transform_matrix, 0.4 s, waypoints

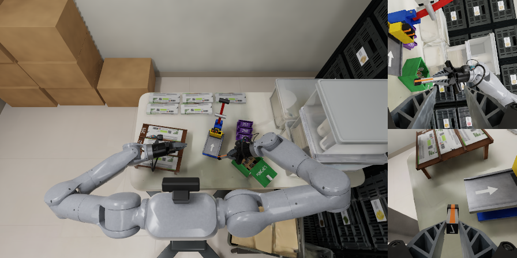R 315 -216 174, 10 69 -72, 89 -38 -25, 14. L 325 3 267, 20 -97 -10, -14 -13 98, 33. Camera -91 -32 1212, 48 -1 -88, -1 -100 1
right matrix: 0.444 0.891 0.098 0.315 0.615 -0.382 0.690 -0.216 0.652 -0.246 -0.717 0.174; gripper: 0.014
left matrix: 0.970 -0.136 0.203 0.325 0.186 -0.128 -0.974 0.003 0.159 0.982 -0.099 0.267; gripper: 0.033

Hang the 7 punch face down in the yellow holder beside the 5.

right matrix: 0.214 0.973 0.090 0.322 0.324 -0.157 0.933 -0.144 0.922 -0.170 -0.349 0.216; gripper: 0.000
left matrix: 0.958 -0.003 0.287 0.299 0.286 -0.070 -0.956 0.019 0.022 0.998 -0.066 0.280; gripper: 0.034
